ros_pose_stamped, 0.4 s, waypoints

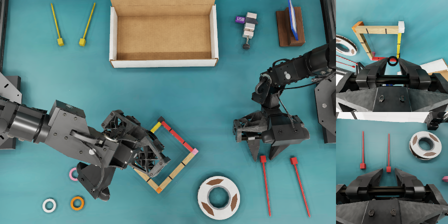R -118 -228 16, -74 -4 -67, -5 100 -1, 34. L -81 46 78, 19 -30 -94, 72 69 -8, 30. Camera -166 4 766, 21 0 -98, -2 -100 0
right_pose: {position: {x: -0.1182, y: -0.2278, z: 0.0160}, orientation: {x: 0.022, y: -0.914, z: 0.013, w: 0.406}}
right_gripper: {position: 0.0336}
left_pose: {position: {x: -0.0810, y: 0.0460, z: 0.0782}, orientation: {x: 0.378, y: 0.908, z: -0.104, w: 0.145}}
left_gripper: {position: 0.0305}

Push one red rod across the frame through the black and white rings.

right_gripper: {position: 0.0340}
left_pose: {position: {x: -0.0770, y: 0.0241, z: 0.0801}, orientation: {x: 0.377, y: 0.915, z: -0.070, w: 0.125}}
left_gripper: {position: 0.0000}
